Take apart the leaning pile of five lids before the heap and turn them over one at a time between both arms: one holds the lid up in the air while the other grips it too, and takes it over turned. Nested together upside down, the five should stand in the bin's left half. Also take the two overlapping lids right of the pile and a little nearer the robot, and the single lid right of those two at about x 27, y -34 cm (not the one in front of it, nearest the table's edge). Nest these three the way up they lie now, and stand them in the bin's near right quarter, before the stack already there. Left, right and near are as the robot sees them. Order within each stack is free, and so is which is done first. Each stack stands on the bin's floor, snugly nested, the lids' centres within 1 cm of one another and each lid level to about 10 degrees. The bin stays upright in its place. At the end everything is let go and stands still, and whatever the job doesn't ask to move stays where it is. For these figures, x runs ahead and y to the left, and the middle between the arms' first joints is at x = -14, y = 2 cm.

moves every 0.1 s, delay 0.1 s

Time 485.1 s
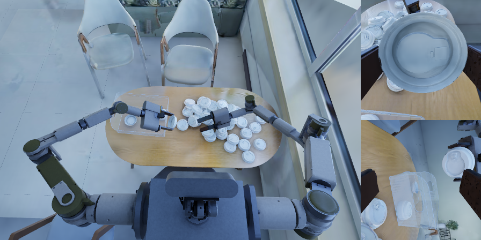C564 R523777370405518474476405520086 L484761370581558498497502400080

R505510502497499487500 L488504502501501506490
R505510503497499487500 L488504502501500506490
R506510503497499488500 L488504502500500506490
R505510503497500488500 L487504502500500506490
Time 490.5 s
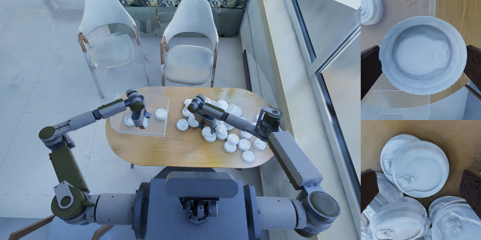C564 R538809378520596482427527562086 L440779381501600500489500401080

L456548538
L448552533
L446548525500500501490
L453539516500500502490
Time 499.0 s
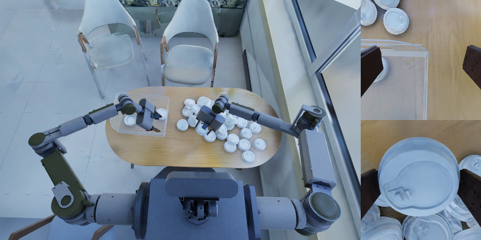C564 R528795372466593486418478552079 L466773373547588499492503400084

R496488499503497516490 L513499498499499491500
R497489498502497515490 L513499498499499491500
R496489497502497516490 L512500498500499490500
R495488498503498516490 L513500498500500490500
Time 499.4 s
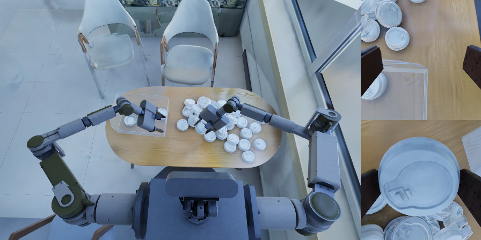C564 R525789372445583488423455546079 L472773372560580499494503400084

R496489499504498515490 L513499498499500491500
R496489497504498516490 L513499498499499491500
R496489497504499516490 L512499499499499490500
R496489497504499515490 L512499498499500490500
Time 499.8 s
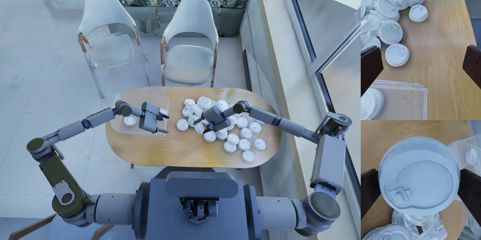C564 R522784371428569491434437540079 L477772371570572498494503400084

R495489497504499515490 L513499498499499491500
R495489498504499516490 L513499498499499491500
R495489497504499516490 L513499498499500490500
R495489498505500515490 L513498499499500490500
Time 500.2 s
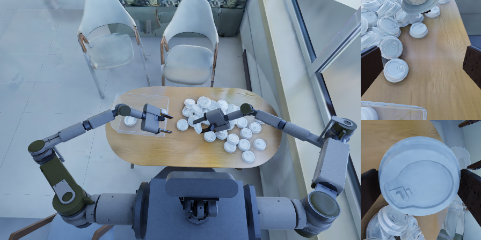C564 R519778369414550494451419533079 L483771370580560497495502400084

R495489498505500515490 L513498499499499491500
R495489497505500516490 L513498498499499491500
R495489498505501516490 L513497497499500490500
R495489498504502515490 L513497498499500490500
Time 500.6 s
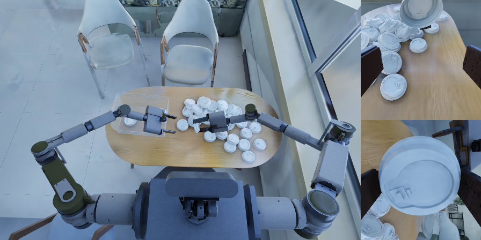C564 R517772369404528497472407524079 L488770369588548497496501400084

R494489498505502515490 L512497499499499491500
R494489498505502516490 L512496499499499492500
R494489498505502516490 L512494498500500495500
R494489498505502515490 L512494498500500497500
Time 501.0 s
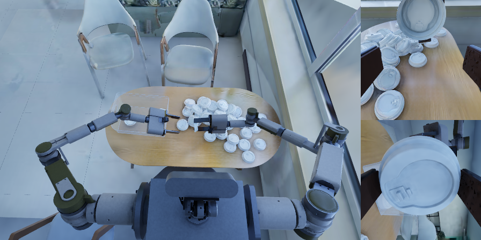C564 R515767368400504502496401515079 L494768369593536497497501400084

R494489498505503515490 L511493500
R494489498506503515490 L510492499
R494489497506503515490 L509491498
R493489499505504514490 L509490499
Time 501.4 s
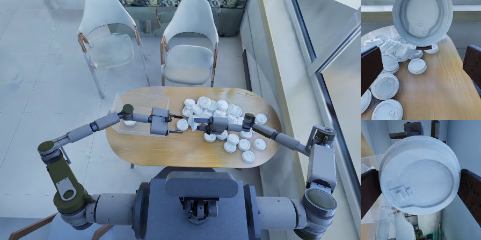C564 R512760367403478505523403503078 L499765368594534497497500400084

R494490499503503511490 L508490499
R495491499502502508490 L507491499
R496493500502501504490 L506493500
R497494500 L505494500
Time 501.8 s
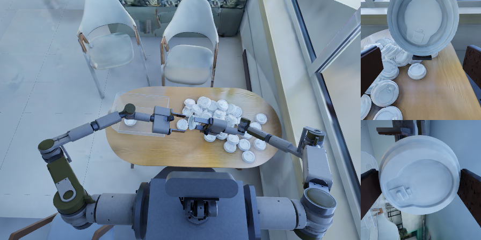C564 R510756367406466507534406499078 L502761368594534497497500400084

R498495500 L503496500
R498497500 L502497500
hold
hold
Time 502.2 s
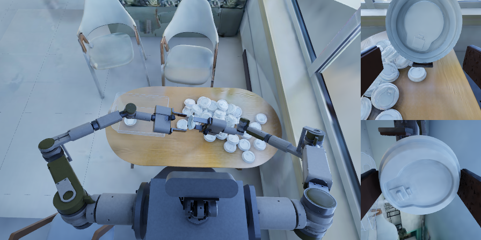C564 R509755367406465507535406498078 L503760368594534497497500400084

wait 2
L504502499
L507505499
L507504498
L507502499
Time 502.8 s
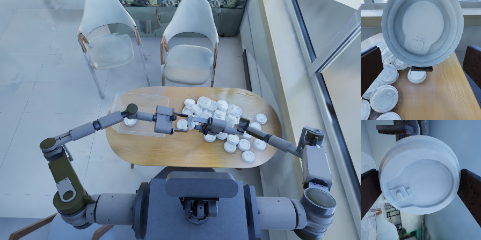C564 R509755367406465507535406498078 L505760367594534497497501400084

L507501500
L507501500
L505501499
L505497499
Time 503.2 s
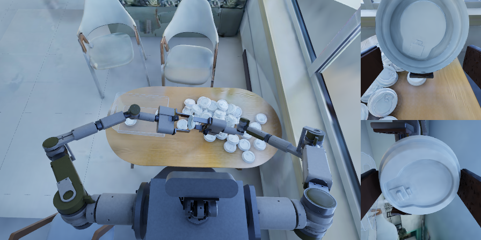C564 R509755367406465507535406498078 L508761367594534497497501400084

L506492500
L505490500
L503491500
L503493500
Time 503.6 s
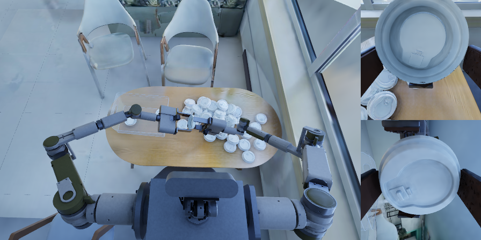C564 R509755367406465507535406498078 L510758367594534497497500400084

L502495500
L501496500
L501497501
hold
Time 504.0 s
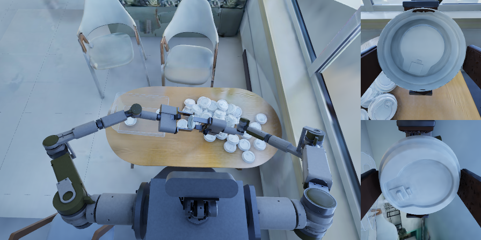C564 R509755367406465507535406498078 L511756367594534497497500400084

hold
hold
hold
L500500500500500500460
L500500500500500500460
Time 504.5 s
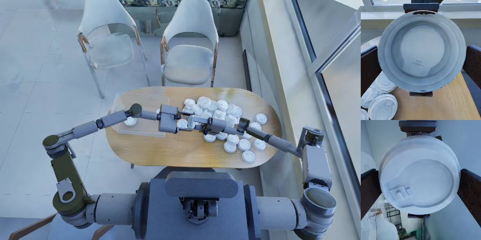C564 R509755367406465507535406498078 L511756367594534497497500400082

L500500500499500500460
L500500499500500500460
L500500500500500500460
hold
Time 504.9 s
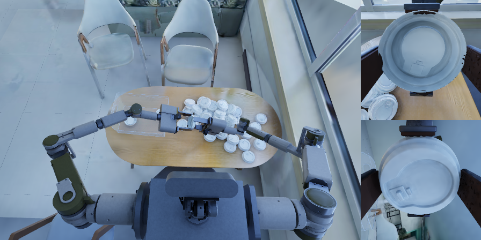C564 R509755367406465507535406498078 L511756367594534497497501400079

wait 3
R500500500500500501514
R500500500500500501507
hold
hold
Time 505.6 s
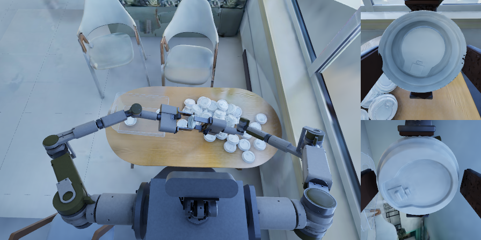C564 R510755367407465507535406498087 L511756367594534497497500400079

hold
hold
R503501500 L495498500
R505502500 L489496499
R508505500 L487497500
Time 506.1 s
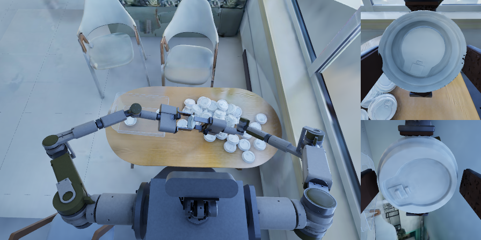C564 R510755367407464507536407498086 L509755367594534497497500400079

R509507500 L486498502
R508509501 L486500502
R508511500 L487502501
R507511500499500497500 L487503501500500501490
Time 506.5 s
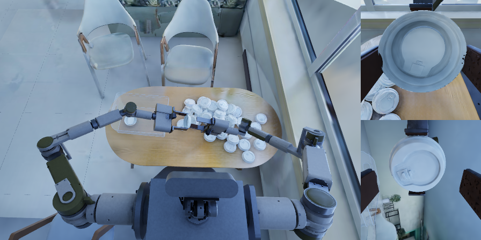C564 R514757367407464507536407498086 L504755367594534497497500400079

R507511501498500496500 L486503502500500502490
R508511501497500494500 L486503502501500503490
R507512500496499492500 L487503502501500504490
R508511500495499491500 L487503502500500505490
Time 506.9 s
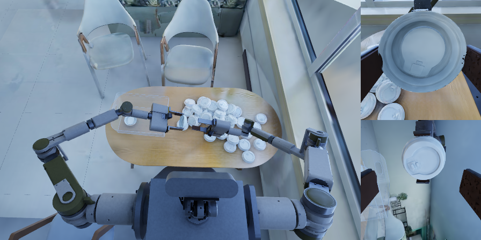C564 R516763367404472508528404502086 L498756368593538497497501400079

R507511501495499490500 L487504502500500506490
R508510501495499490500 L487504501501500506490
R508510501495500490500 L487504501501500506490
R508510501495500490500 L487504502501500506490
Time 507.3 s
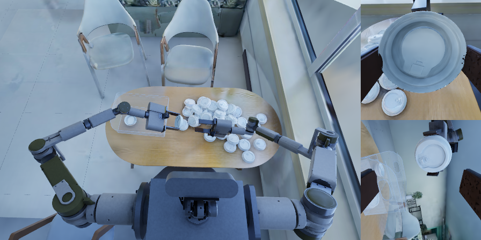C564 R519768367401487509514402511086 L492758369589546497496501400079

R508510501495500489500 L487504502501500506490
R507510500495500489500 L487504501500500506490
R507511501495500490500 L487504502500500506490
R508511501495501490500 L487504502501500506490
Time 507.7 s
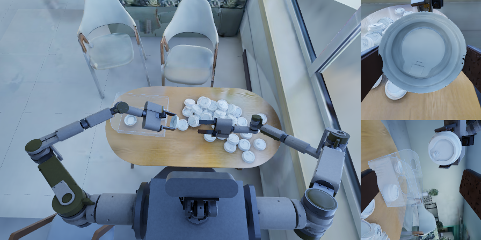C564 R522773368401504509498402521086 L487760369584554497496501400079

R508510501495501490500 L488503502501500506490
R507510500495501490500 L488504502500501506490
R507511500495501490500 L487504501501501506490
R507510500495501490500 L487504502501500506490
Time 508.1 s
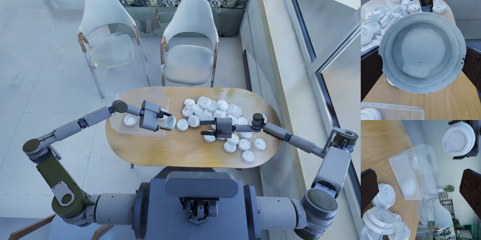C564 R525779368403520510483406530086 L481762370579561497495501400079

R507510501495501489500 L487504502500500506490
R507510501496501490500 L487504502500500506490
R507511501496502490500 L487504501501500506490
R507511500495502489500 L488504501501500506490
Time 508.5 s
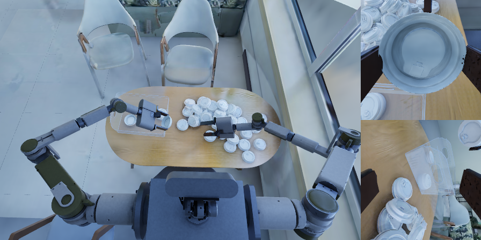C564 R528783368407536510470413539086 L475764371573569498495502400079

R506510500496502490500 L487505502500501506490
R506511501496502490500 L487505502500501506490
R507512500496502489500 L488504502501500506490
R506511501496502490500 L488504502501500506490
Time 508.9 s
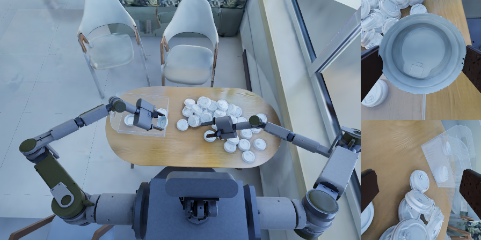C564 R531789368415552509458422547086 L470766372566575498494502400079

R506510500496503490500 L488504501500500506490
R506511501496503490500 L488504502500500506490
R505511500496502490500 L488504502501501506490
R505511501496503489500 L487504502501501505490
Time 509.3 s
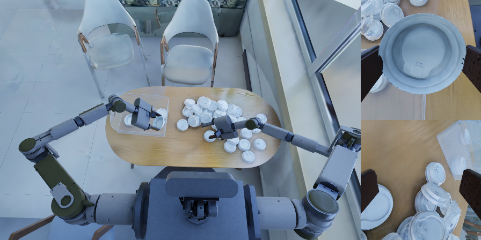C564 R535794368424565509449434555086 L464768372558581498494502400079

R506511502497504489500 L487504502500500505490
R505510501497504490500 L488504501500500506490
R504509500497503490500 L488504502500500506490
R504509501497503490500 L489504502500500506490
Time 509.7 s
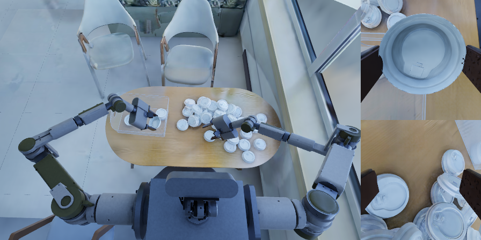C564 R538799369437577508443446562086 L458770373551586498493502400079

R503508501497504490500 L490504501501500506490
R502507501497504490500 L490503501501501506490
R502507501497504490500 L491503501500501506490
R502506501497504490500 L493503501500500506490
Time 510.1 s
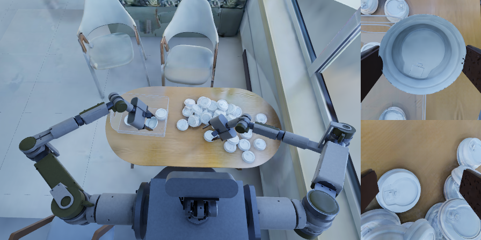C564 R539803368452587507440461570086 L453772374541591498492502400079

R501505501498504490500 L493503501500500506490
R500505501498505490500 L494502501500501506490
R500505501498505490500 L494502501501501506490
R500504501498504490500 L495502501501500506490
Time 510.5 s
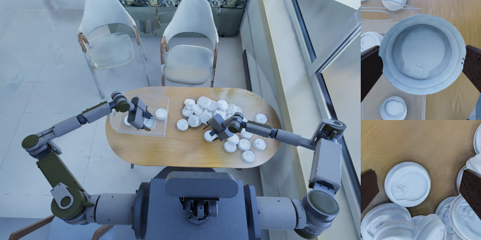C564 R540805368465593506440473575086 L450773374534594499492502400079

R500503501498504490500 L495502501500500506490
R499503501498505490500 L496501501500501506490
R499503501499505489500 L497501500500501506490
R499503501499504490500 L497501500500500505490
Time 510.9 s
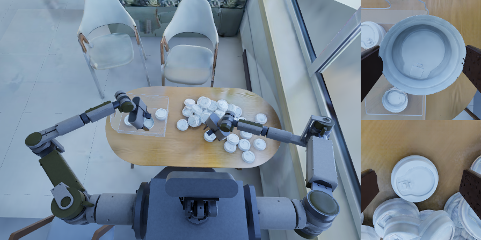C564 R541807369483599504443487581086 L448774374523597499491501400079

R499503500499504491500 L497501501500500505490
R499502501499504492500 L497501501500501506490
R499502500499503494500 L498501500501501506490
R499502500500502496500 L498501500501501506490
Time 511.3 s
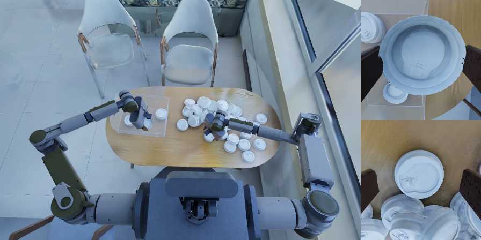C564 R542808369494600503446494584086 L446774375516599499490501400079

R499502501500501497500 L498501500500501506490
L500500500500500503490
R500502500 L500500501500500503490
R501502500 L498501501500500505490
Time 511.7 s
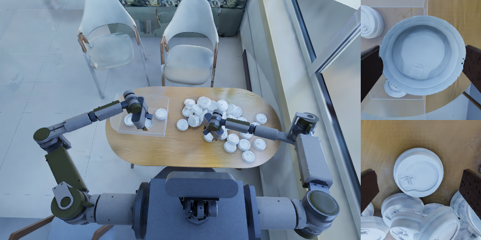C564 R541808370498600503447496585086 L445774375509600500490501401079

R500502500 L499501500500500505490
R500503501 L499501500500501505490
R501503501 L499500500500501503490
R501502500 L499500500500500502490
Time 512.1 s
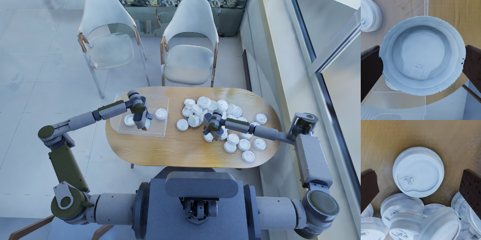C564 R542809370498600503447496585086 L445774375501600500489500401079

R501502500 L498501501
R501502501 L498501500
R501503501 L498501500
R500503500 L498501500
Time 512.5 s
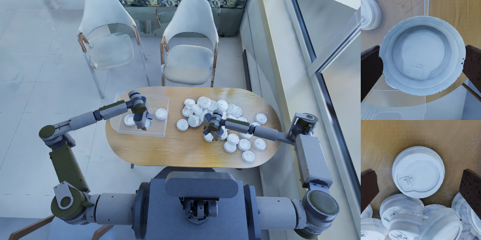C564 R542810370498600503448496585086 L444774375500600500489500401079

hold
hold
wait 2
L496506507
L483523525499500498490
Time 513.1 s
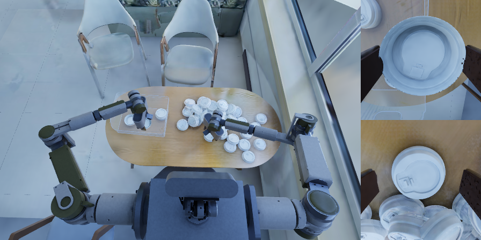C564 R542810370498600503448496585086 L443775376500600500489500401079

L465543541
L445557546
L434561541
L435554529500499502490
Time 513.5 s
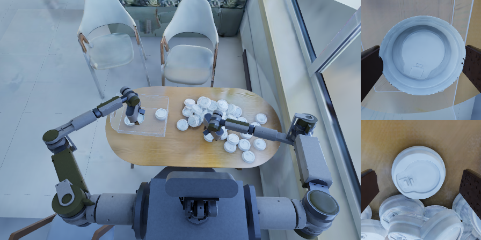C564 R542810370498600503448496585086 L426794394502600500488500401079

L454536515
L481514504
L497502500
hold
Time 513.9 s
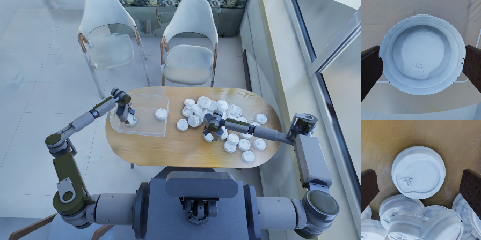C564 R542810370498600503448496585086 L410807400499600499489499401079

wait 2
R502503501 L500502500
R502506502 L500503500
R502507501 L500503500
R502506501 L500503500
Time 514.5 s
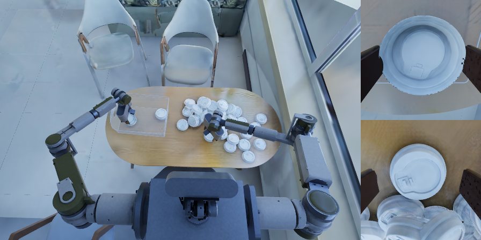C564 R543812370498600503447496585086 L410807400500600500489500401079

R502506501499501500500 L500503500
R502506501 L500503500
R501505501 L500503500
R501504500499500499500 L500503500
